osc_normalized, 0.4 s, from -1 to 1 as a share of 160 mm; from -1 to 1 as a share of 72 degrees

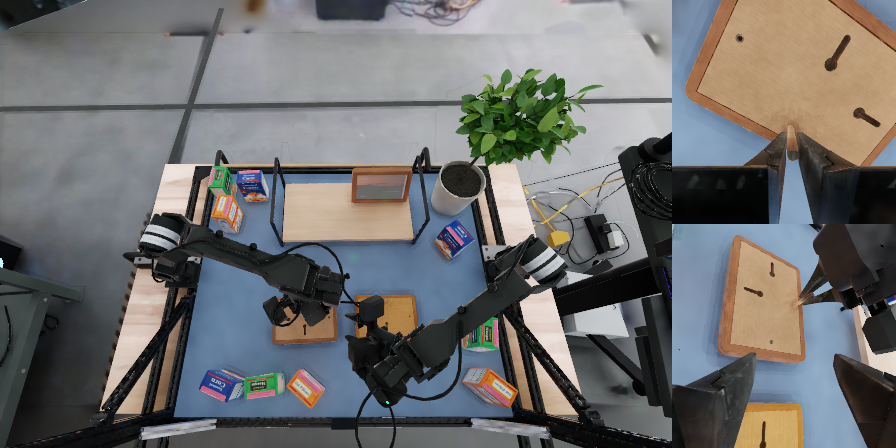R -163 -19 124, 41 67 -62, 83 1 56, 52. L -90 102 67, -4 0 -100, -54 84 3, 7. Camera -252 15 920, 41 0 -91, 0 -100 0

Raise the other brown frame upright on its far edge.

[-0.023, 0.040, -0.016, -0.002, -0.082, 0.009, -0.34, 0.000, -0.007, -0.076, 0.003, 0.001, -0.007, 1.00]
